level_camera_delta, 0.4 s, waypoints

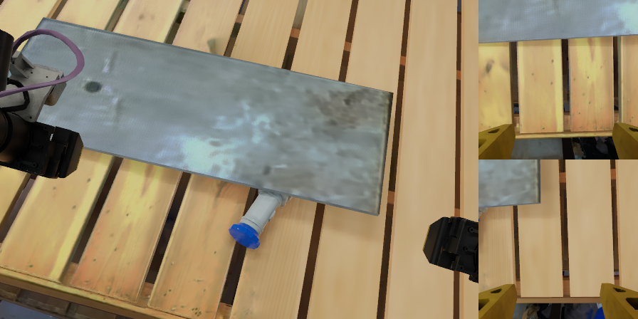R 359 575 199, 7 90 43, 97 5 -26, 61. L -210 582 325, 12 91 39, 97 -3 -25, 71. Camera 858, 9 87 48, 99 -10 0

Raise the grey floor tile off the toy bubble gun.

R513577579512497555499 L615571488507511499499
